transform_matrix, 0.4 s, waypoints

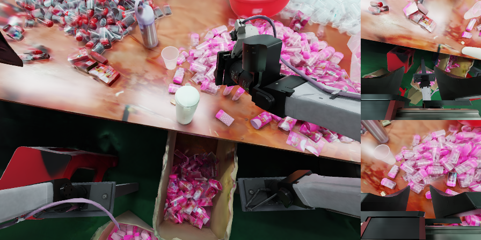R 387 -162 114, 83 17 -52, 18 -98 -3, 58. L 276 356 310, 48 -2 -88, -3 -100 1, 87. Camera 52 1 558, 34 -2 -94, -3 -100 1
right matrix: 0.520 0.185 0.834 0.387 0.071 -0.982 0.173 -0.162 0.851 -0.031 -0.524 0.114; gripper: 0.058
left matrix: 0.879 -0.026 0.476 0.276 -0.017 -1.000 -0.022 0.356 0.476 0.012 -0.879 0.310; gripper: 0.087

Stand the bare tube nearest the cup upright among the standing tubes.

right matrix: 0.667 -0.283 0.689 0.433 -0.210 -0.959 -0.191 -0.009 0.715 -0.017 -0.699 0.077
left matrix: 0.878 -0.027 0.477 0.277 -0.018 -1.000 -0.023 0.356 0.478 0.012 -0.879 0.311
